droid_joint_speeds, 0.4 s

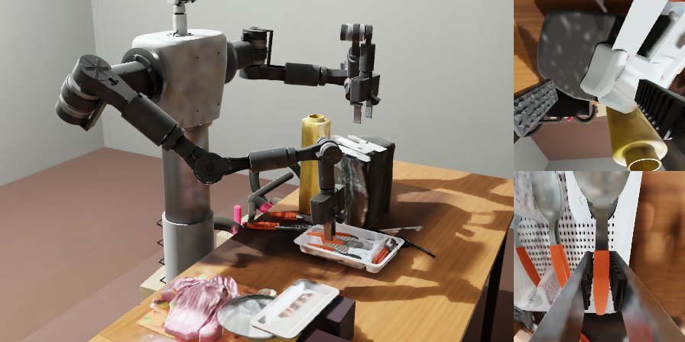R joints -40 107 48 -48 20 91 43, 541 31 77, 9 4 -100, 0 -100 -4, 15. L joints 6 54 129 103 82 137 -67, 459 398 352, -1 -2 -100, -1 -100 2, 80. Camera 1299 -1473 894, -53 78 -34, 83 56 0

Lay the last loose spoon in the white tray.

[-0.03, 0.01, 0.01, 0.12, -0.03, -0.14, -0.03, 1.00, 0.00, 0.00, 0.00, 0.00, 0.00, 0.00, 0.00, 0.00]
